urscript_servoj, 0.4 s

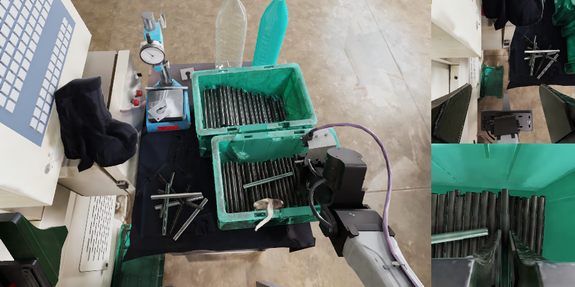R joints -3 67 31 -5 -3 -8, 309 -244 88, 75 1 -66, 8 -99 8, 10. L joints 8 48 93 -81 7 5, 155 234 369, 81 -1 -59, -1 -100 0, 87. Camera 107 -10 706, 43 -2 -90, -5 -100 0
servoj([-0.0570, 1.1692, 0.5358, -0.0905, -0.0546, -0.1470]) # right
rq_move(226) # right
servoj([0.1377, 0.8442, 1.6182, -1.4067, 0.1158, 0.0892]) # left
rq_move(0) # left

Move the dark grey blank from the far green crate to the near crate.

servoj([-0.0676, 1.1691, 0.5214, -0.0792, -0.0217, -0.1460]) # right
rq_move(255) # right
